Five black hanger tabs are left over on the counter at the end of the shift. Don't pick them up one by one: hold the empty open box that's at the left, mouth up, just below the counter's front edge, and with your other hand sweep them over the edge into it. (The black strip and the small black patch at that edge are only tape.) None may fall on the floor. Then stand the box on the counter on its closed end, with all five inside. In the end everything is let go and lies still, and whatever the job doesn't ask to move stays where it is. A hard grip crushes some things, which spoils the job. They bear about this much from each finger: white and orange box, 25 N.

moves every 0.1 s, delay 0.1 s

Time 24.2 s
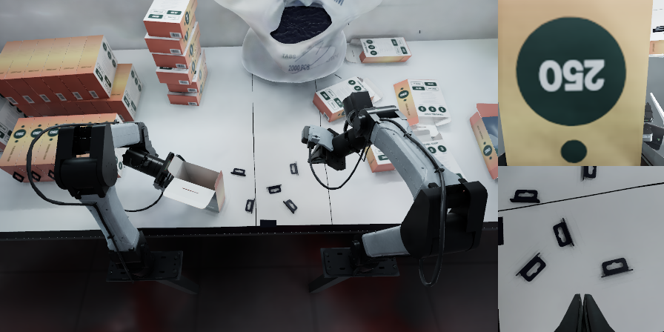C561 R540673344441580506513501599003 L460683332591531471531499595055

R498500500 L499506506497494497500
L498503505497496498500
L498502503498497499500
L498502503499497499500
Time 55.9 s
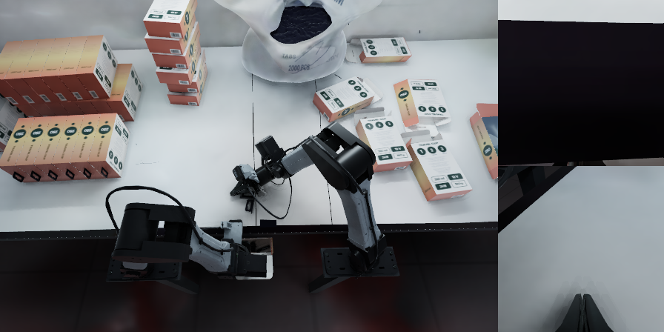C561 R483709332415538463458497591002 L486733299504587549600494502002

R523503442496508495500 L497495501
R521503445496513495500 L498495501
R516503449493514494500 L498495501
R511505455491513492500 L498495501
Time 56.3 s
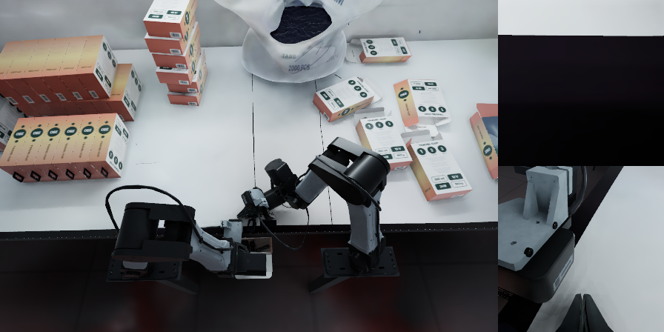C561 R488708314413537468462491592002 L486733299504587549600495501002

R510505455490505492500 L498495503
R511504445488495494500 L499495505503499498500
R510500449489498498500 L501494508504498498500
R510500451489503500500 L502494509504498498500
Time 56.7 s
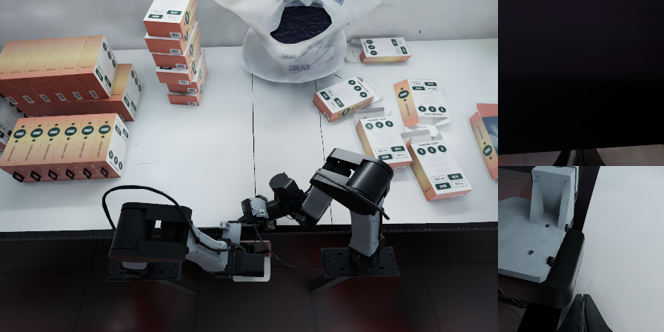C561 R488709312410542485479489597002 L485733297505589546600495499002

R519488455487495499500 L502494511505497497500
R528479458485485497500 L501495512505496498500
R544467472488482498500 L500495513505495498500
R554460497495489500500 L499496509504496499500
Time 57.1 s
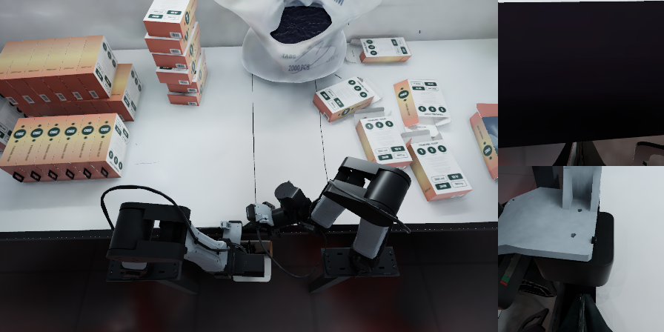C561 R495709305414549484483502598002 L486732298506588547600494499002

R556454525505498502500 L501498501
R554453535511499503500
R553454543516499503500 L502499500
R554457546519498502500 L502499500
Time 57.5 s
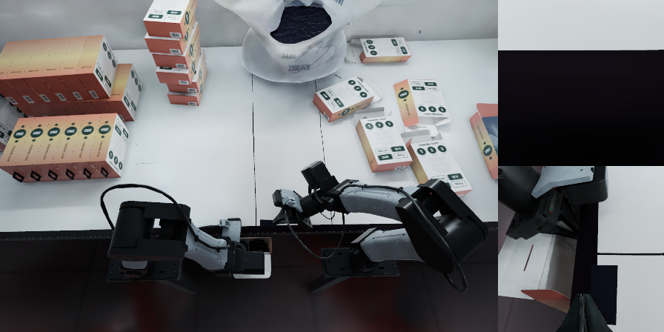C561 R518700310421558479489520597002 L485732299505587549600493501002

R555461548522498500500 L502499500
R558466548522498497500 L502499500
R560472546520498494500 L502499500
R562477544518499490500 L502499500
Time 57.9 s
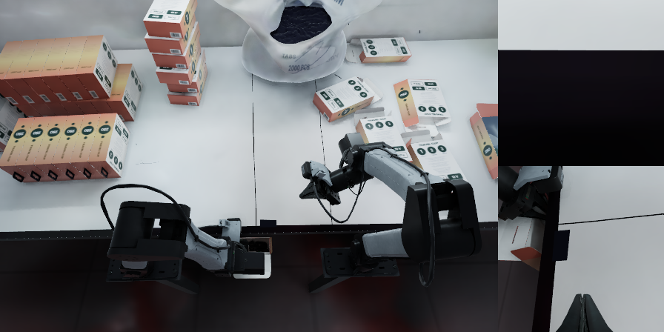C561 R537687325422561487496515599002 L485732299505587549600493501002

R553484536515498490500 L502499500
R544489527512498490500 L502499500
R527496513508498493500 L502499500
R514499505505498495500
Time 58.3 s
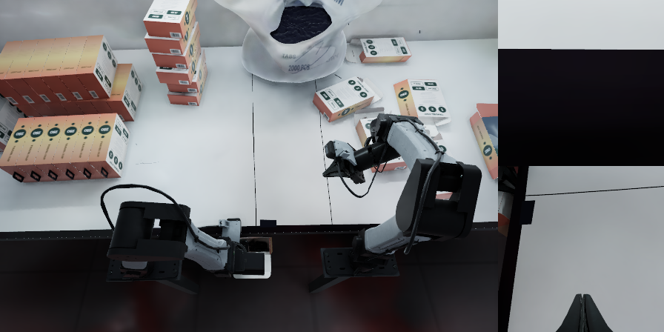C561 R553680337427568496498504600002 L485732299505587549600493502002

R506501499502499498500
R504500499
R503500499
R503500499
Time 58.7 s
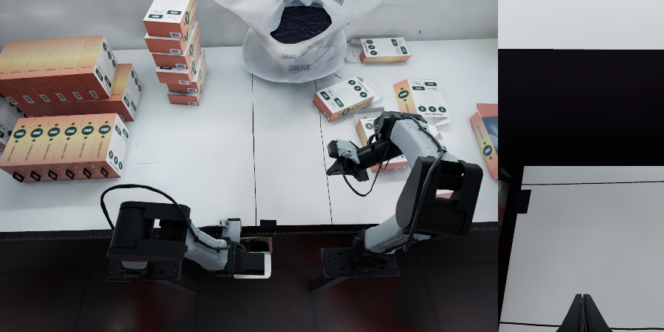C561 R554680338429570496496502600002 L485732299505587549600493502002

R503499499
R502499499
hold
hold
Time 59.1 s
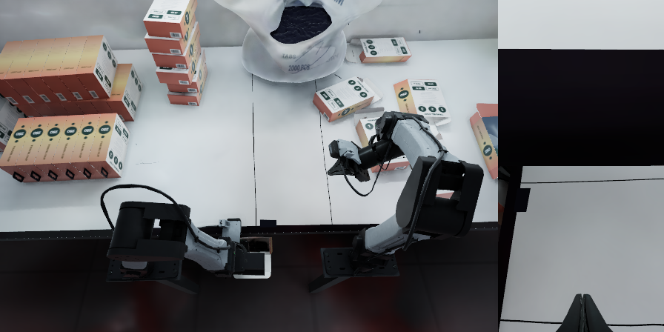C561 R555681338429570497497502600002 L485732299505587549600493502002

hold
L500500494
L500500488
L500496484498500499500
L498494480494500500500
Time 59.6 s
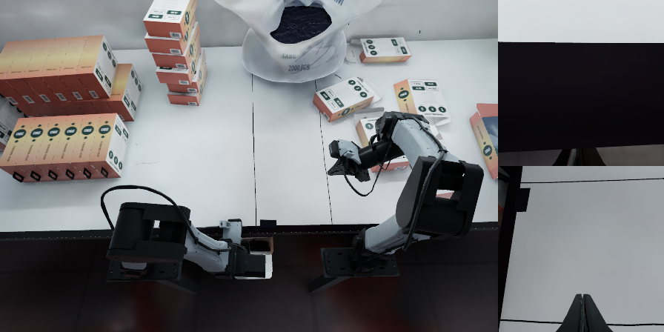C561 R555681338429570497497502600002 L486731298506586551600492501002

L496479481488501501500
L500465480484501501500
L503446480480502502500
L504436480479502504500
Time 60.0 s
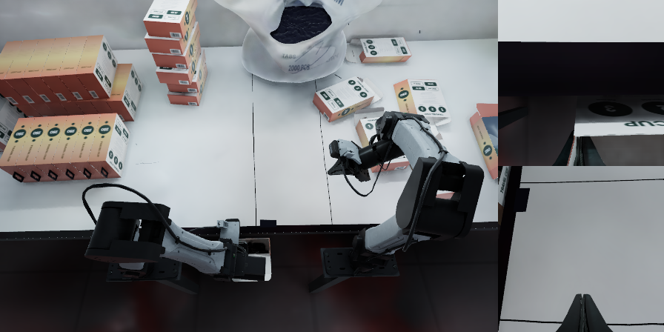C561 R555680338429570497497501600002 L484721295502588548600496502002

L503430483482502503500
L505429484485502500500
L504429485487502500500
L504429487489502499500
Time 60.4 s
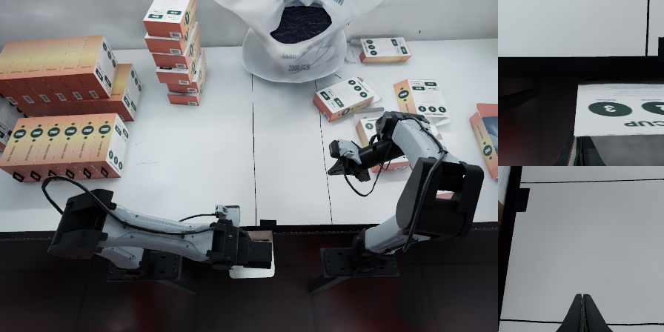C561 R555680338429570497497501600002 L485694293498592538600501503002

L504433489490502499500
L504437491490502499500
L503458508491502499500
L503478524491502500500
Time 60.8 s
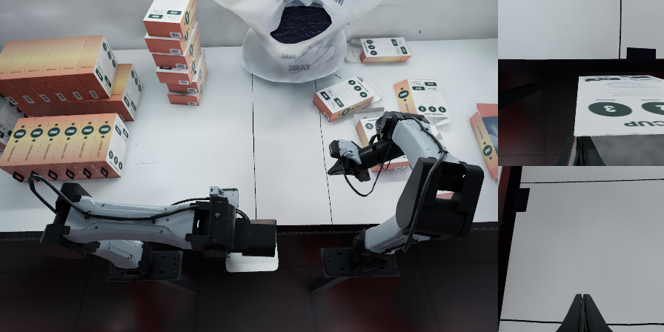C561 R555680338429570497497501600002 L486669293499593536600499503002

L499498540492503503500
L499505547492505504500
L501510549492507504500
L504512549492509503500
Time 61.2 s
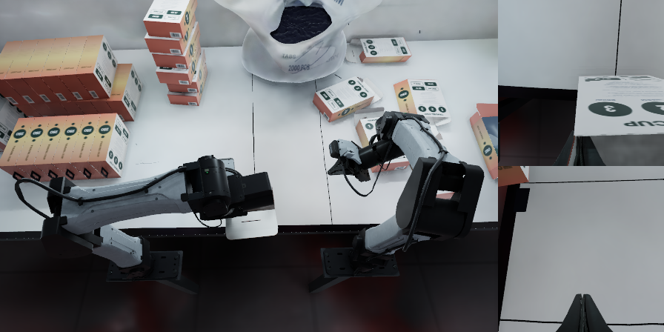C561 R555680338429570497497501600002 L484664310498594535600499509002

L505520534492510503500
L505527519492510503500
L505531502491509502500
L501536494490507504500
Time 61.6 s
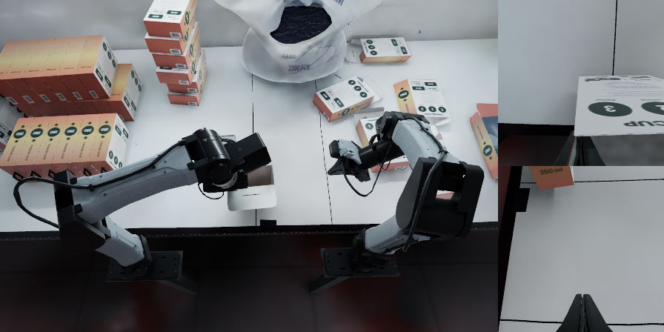C561 R555680338429570497497501600002 L485666325500593537600498507002

L499532490490506504500
L500524489490504503500
L500520490491504503500
L500518490491503502500
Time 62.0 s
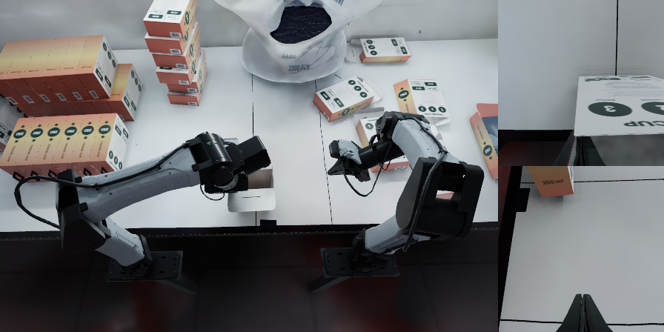C561 R555680338429570497497501600002 L485670325499593536600499504002

L500518490491503502500
L500518490491503502500
L500515491492503502500
L501510493494502501500
